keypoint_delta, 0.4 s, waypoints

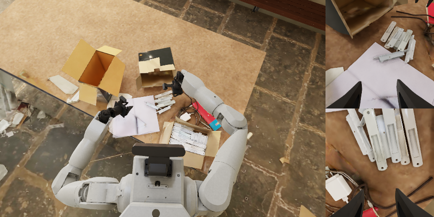R 104 1287 611, -17 98 -11, -9 10 99, 39. L -212 1234 495, 59 56 58, 74 -8 -67, 45. Camera 1447, 1 93 36, 100 -1 0

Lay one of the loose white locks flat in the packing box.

R462521451510500496482496500 L476502452508499489508493503
